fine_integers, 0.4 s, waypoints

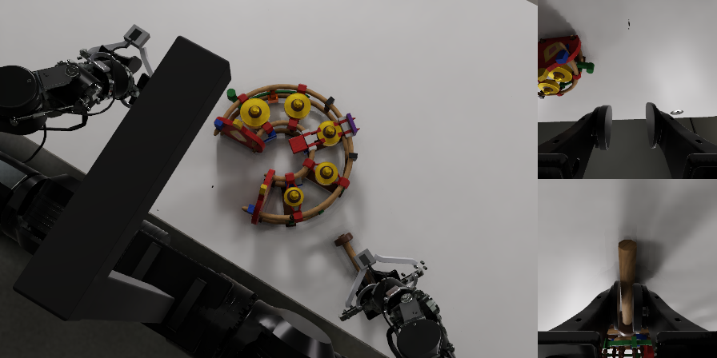R 189 -222 12, 24 44 -86, -88 48 0, 13. L 264 273 201, 57 -4 -82, 6 100 0, 39. Camera 38 -107 1193, 18 11 -98, 53 -85 0
18896,-22208,1181,-13561,22919,3679,1264,26417,27287,20103,782,25281,-241,3940

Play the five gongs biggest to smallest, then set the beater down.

19074,-21889,1292,-13488,22785,3772,0,26416,27285,20103,784,25281,-243,3994
